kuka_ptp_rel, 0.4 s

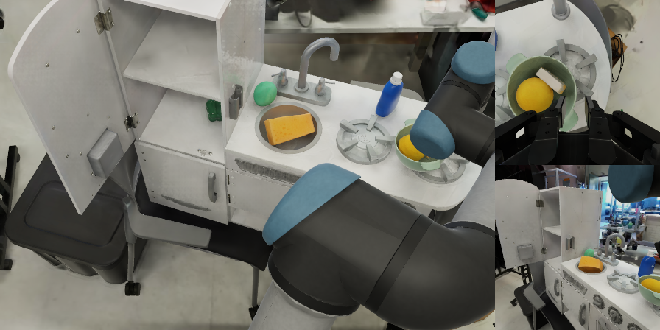R joints -213 -53 78 -128 -92 -1, 708 -320 227, 18 -17 -97, -55 -83 4, 24. Camera -8 61 1138, 57 3 -82, 6 -100 0

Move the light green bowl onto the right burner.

PTP_REL {A1 0.04, A2 1.43, A3 0.89, A4 -2.85, A5 -0.49, A6 1.42}
